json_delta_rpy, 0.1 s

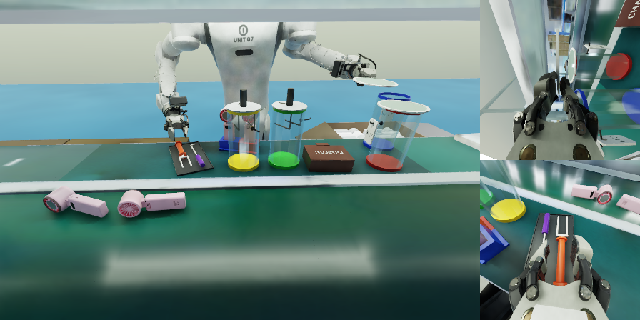R 242 -256 85, 85 39 -35, 44 -90 6, 41. L 129 498 287, 99 -13 -4, -5 -5 -100, 4. Camera 1059 6 441, -87 -2 -50, -2 100 -1

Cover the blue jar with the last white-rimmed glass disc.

{"right": {"position": {"x": -0.5, "y": -0.8, "z": -3.9}, "rotation": {"roll": 0.3, "pitch": 1.0, "yaw": -0.7}, "grip": 0.37}, "left": {"position": {"x": -10.1, "y": 19.6, "z": -7.2}, "rotation": {"roll": 0.8, "pitch": -0.3, "yaw": 3.4}, "grip": 0.00}}
